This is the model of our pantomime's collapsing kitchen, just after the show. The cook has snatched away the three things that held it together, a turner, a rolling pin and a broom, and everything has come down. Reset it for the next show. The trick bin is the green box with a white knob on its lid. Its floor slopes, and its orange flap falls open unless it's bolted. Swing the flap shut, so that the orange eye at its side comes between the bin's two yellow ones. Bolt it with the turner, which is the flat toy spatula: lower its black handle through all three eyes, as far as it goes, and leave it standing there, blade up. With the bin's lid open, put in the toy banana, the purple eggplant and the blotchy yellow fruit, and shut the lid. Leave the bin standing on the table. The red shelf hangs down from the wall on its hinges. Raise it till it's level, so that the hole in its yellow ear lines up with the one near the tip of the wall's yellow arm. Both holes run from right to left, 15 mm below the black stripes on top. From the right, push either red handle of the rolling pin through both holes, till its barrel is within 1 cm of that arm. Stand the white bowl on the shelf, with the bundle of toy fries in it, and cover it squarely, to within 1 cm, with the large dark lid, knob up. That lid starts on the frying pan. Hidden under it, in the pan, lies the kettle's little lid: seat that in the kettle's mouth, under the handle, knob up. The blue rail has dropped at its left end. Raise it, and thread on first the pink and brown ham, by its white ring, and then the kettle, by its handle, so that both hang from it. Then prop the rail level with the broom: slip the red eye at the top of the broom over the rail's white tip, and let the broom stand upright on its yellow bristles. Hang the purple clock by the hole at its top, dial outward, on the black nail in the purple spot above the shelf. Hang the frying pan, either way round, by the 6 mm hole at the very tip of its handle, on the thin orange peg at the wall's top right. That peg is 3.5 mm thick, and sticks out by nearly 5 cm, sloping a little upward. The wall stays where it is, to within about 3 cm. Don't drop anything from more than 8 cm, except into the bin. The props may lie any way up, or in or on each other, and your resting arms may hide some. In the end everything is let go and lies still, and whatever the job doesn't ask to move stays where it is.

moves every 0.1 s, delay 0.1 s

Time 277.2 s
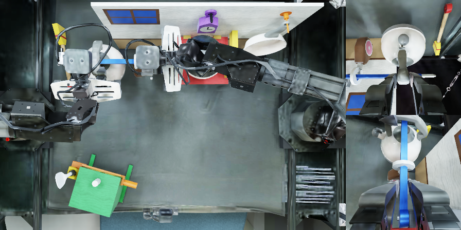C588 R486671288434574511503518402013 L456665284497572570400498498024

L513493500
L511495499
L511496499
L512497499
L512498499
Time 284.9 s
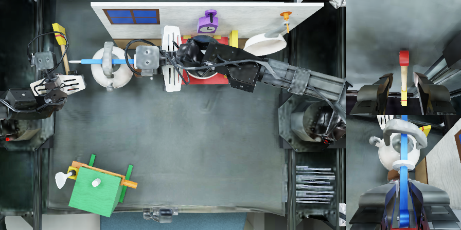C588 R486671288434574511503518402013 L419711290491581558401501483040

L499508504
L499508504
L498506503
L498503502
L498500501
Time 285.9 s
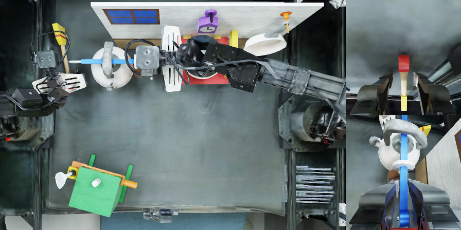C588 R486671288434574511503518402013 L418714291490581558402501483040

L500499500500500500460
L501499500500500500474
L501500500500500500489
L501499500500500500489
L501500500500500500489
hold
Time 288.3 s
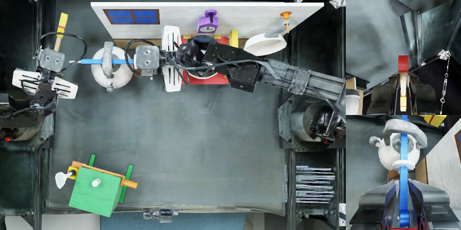C588 R486671288434574511503518402013 L417685289482573566412458522011

L507487499502515516490
R500500500500500501490 L507488499502515516490
R500499500500500503490 L506490499501515517490
R499499499500500504490 L506490500501515517490
R500498499500500504490 L505490501501515517490
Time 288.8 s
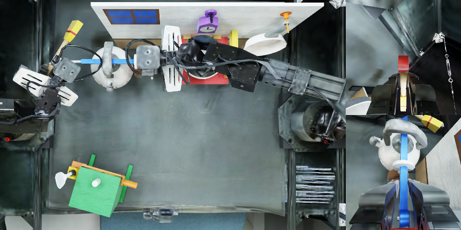C588 R486671288432573511503518402013 L418681288477567571437435542011

R500498500500500504490 L505490501501515517490
R500499500500500504490 L505491502501515517490
R500498500500500504490 L504491503501514517490
R500498499500500503490 L503492503501514517490
R500499499500500503490 L502492504501514517490
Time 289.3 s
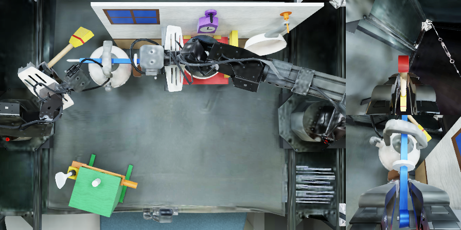C588 R486670288429570511502517402013 L417678289475561575468421553011

R500499499500500504490 L501493505501514517490
R500498500500500504490 L500495507501513518490
R500498499500500504490 L498497508501513519490
L497498508501513520490
L496498509500512519490
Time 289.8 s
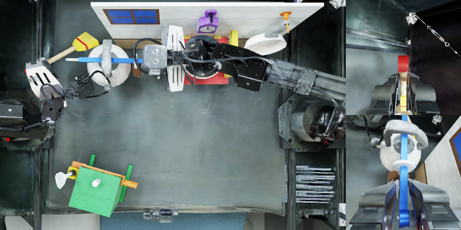C588 R486670288426566510502517402013 L417676291475555580503418557011

L497498508500512519490
L498498507500512519490
L500498506500513519490
L502499504500514519490
L505500501499514519490
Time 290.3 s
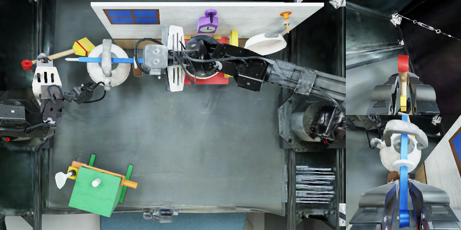C588 R486670288426566510502517402013 L416676293475550583534424556011

L508500499499515518490
L510500498498515518490
L510501497498515518490
L511501496498516517490
L512501495498516517490
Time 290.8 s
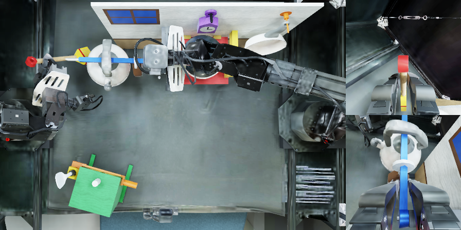C588 R486670288426566510502517402013 L419676292480547586567443547011

L512502494498516517490
L512502494497516517490
L512502494497516517490
L512502494498516517490
L513501494498516517490
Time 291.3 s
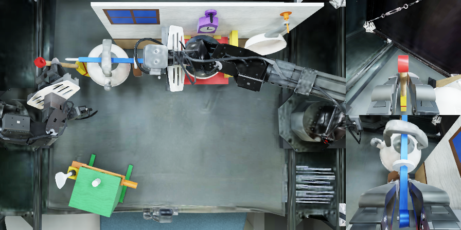C588 R486670288426566510502517402013 L423677290488548587589466531011

L513502494498516518490
L514502495497515517490
L514502496498514515490
L513500497498510510490
L513500498499508507490
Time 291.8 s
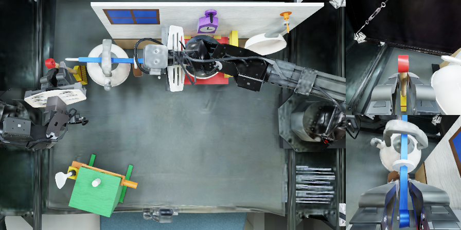C588 R486670288426566510502517402013 L427678288493550587599491513011

L513500500499508506490
L513500501499508507490
L513500501499507507490
L511500502499505506490
L509499501499503502490
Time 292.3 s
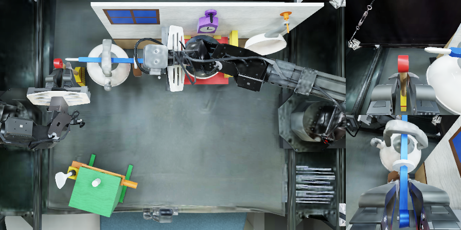C588 R486670288426566510502517402013 L430678288496551586600503503011

L506499501
L505499500
L504498500
L504498500
L504498500
L503499500
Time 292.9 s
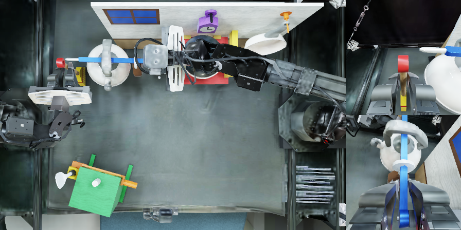C588 R486670288426566510502517402013 L431678289497551586600503502011

hold
hold
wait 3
L500497501500500501490
L500494502501500502490
L499492502501500503490
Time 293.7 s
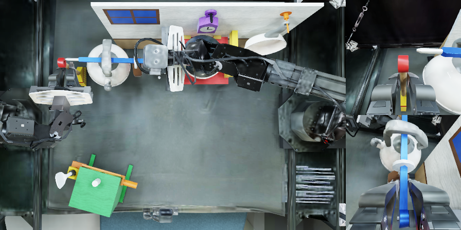C588 R486670288426566510502517402013 L432677289497551586600504501011

L499491501
L499490501500500502490
L498490502500500502490
L498491502
L498491501500500501490
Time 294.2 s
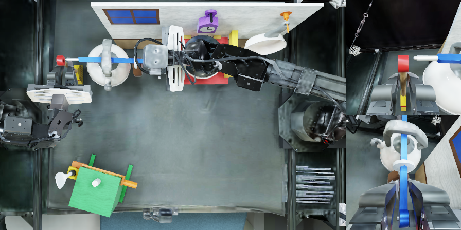C588 R486670288426566510502517402013 L432674289496550586600508500011

L498493501
L499496500
L503499500
L507500500
L509501500
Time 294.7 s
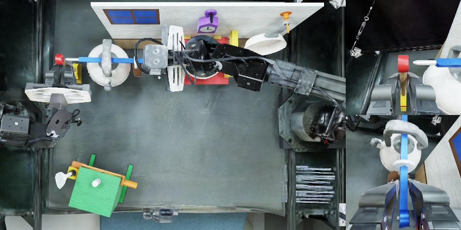C588 R486670288426566510502517402013 L432672290495550586600509500011

L511501500
L511501500
L510501500
L508502500
L507502500
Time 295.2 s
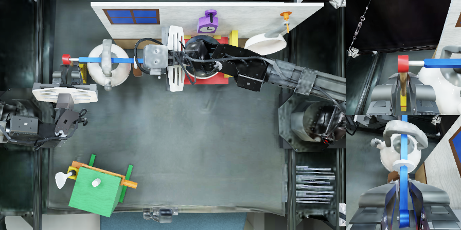C588 R486670288426566510501517402013 L436673290495550586600510500011

L507502501
L507502501
L504501500
hold
hold
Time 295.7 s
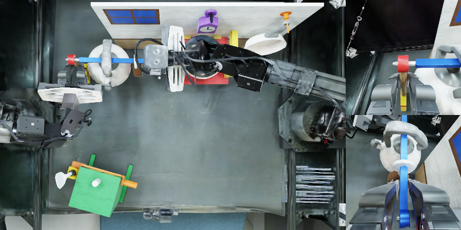C588 R486670288425566511501517402013 L439674290495550586600510500011

hold
R500501500501500497490 L500504500500500498490
R500502500501500495490 L501508500500500496490
R500503499500500493490 L501510500500500496490
R500503499500499492490 L499512500500500497490
R500503500500499493490 L497511500
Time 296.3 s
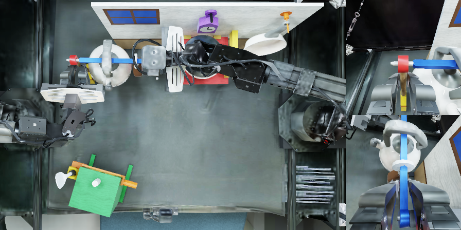C588 R486670288429569512501518402013 L441675290498550586600503501011

R500503500500499494490 L497511500500501499490
R500503500500499493490 L496511499500501498490
R500504500500499493490 L496511499
R499503500500499495490 L495508499
R499503500 L495505500
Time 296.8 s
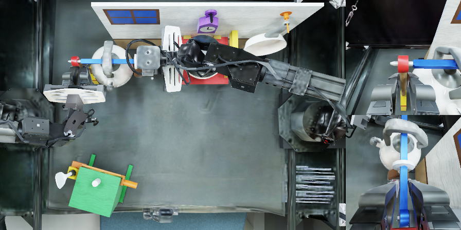C588 R486671288434574512503518402013 L441678290500550586600499500011

R499502500 L496503500
L496504499
L496504499
R499502500 L496503499
R499502500 L496503500
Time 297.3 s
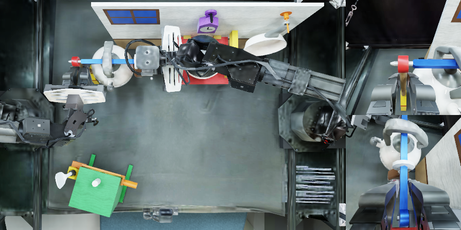C588 R486671288434574511503518402013 L441679290500550587600499500011

R499502500 L497502500
R499502500 L498501499
R499502500
R499502500
hold
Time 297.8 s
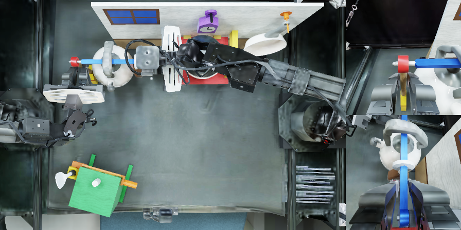C588 R486671288434574511503518402013 L440679290500550587600500500011

hold
R499501500500500499519 L500500500500500500514
R499502500500500499519 L500500500500500500514
R500503500500500498515 L501499500500500499511
R502510499499500497500
R502511499499500497500
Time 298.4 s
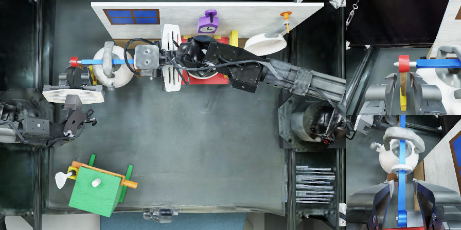C588 R486668288433573512503519402030 L440680290499550586600500501024

R501511499
R501509499
R508494499 L501497496
R515479497 L501495492
R514476498 L501495492
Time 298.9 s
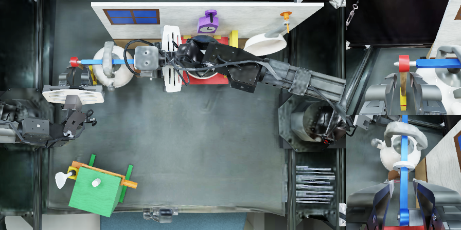C588 R488669287436576511504518402030 L440679289500550586600500500024

R515470493 L502495492
R518469487 L502493491
R516472487 L503493492
R514485476 L503493492
R513495467 L503493491
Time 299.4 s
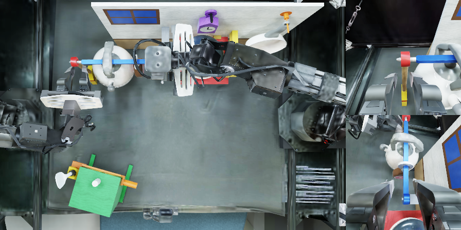C588 R493658283435575512503518402030 L439678286499550587600500500024

R511498463 L504493491
R510499462 L504493491
R510501464 L503493491
R511501467 L503493492
R508501478 L503495494
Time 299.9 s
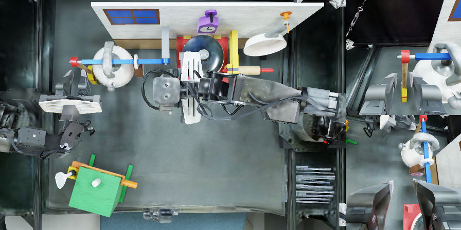C588 R497656266435575511503517402030 L439676282499550587600500500024

R507502483 L503495495
R507502485 L503495495
R507502484 L504495495
R506502485 L504496495
R505503488 L503496496
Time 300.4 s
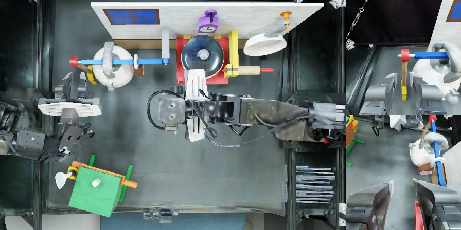C588 R499656258435575511503518402030 L439675281499550587600500501024

R505503491 L503497496
R505503493 L503497497
R505503493 L504496497
R505503492 L503496497
R505503493 L503496497
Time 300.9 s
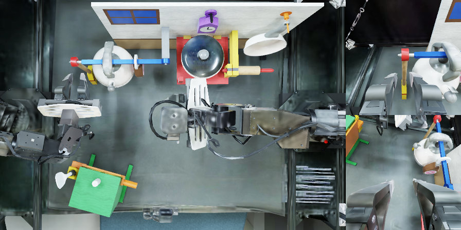C588 R500656255434575511503518402030 L439674280499550587600500501024

R504503496 L503497497
R504503500 L504497498
R504502500 L503498498
R504502501 L503498498
R503503501 L502498499
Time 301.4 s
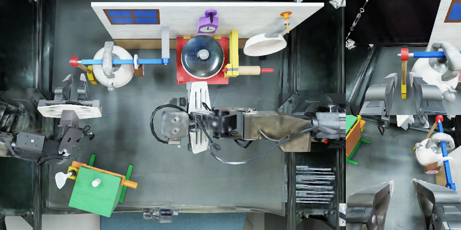C588 R500656253435575511503518402030 L440674280500550587600500501024

R502502501 L502498499
R501502501
R501500501
hold
hold
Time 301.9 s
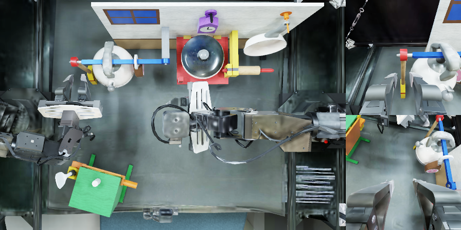C588 R501657253435575512503518402030 L440673279500550586600500501024

hold
hold
hold
hold
hold
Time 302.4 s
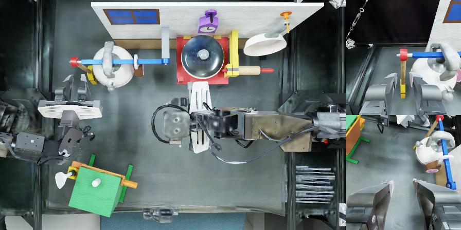C588 R501657253435575512503518402030 L440673279500550586600500501024

hold
hold
hold
hold
hold
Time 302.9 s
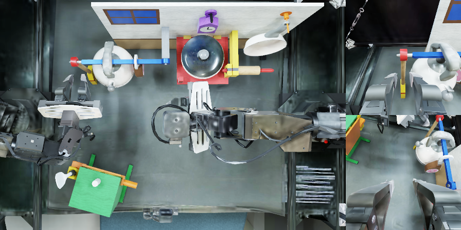C588 R501657253435575512503518402030 L440673279500550586600500501024

done
